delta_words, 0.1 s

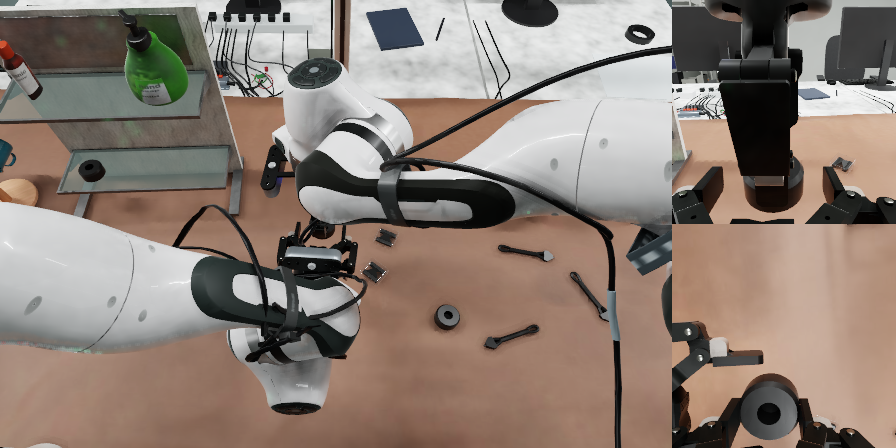R -22 700 437, 0 100 -1, 9 1 100, 51. L -24 705 432, 9 21 97, 100 0 -9, 85. Camera 887, 0 85 53, 100 -1 0

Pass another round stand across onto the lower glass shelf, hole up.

R right 0 close 40 L away 2 tipaway 0 close 1
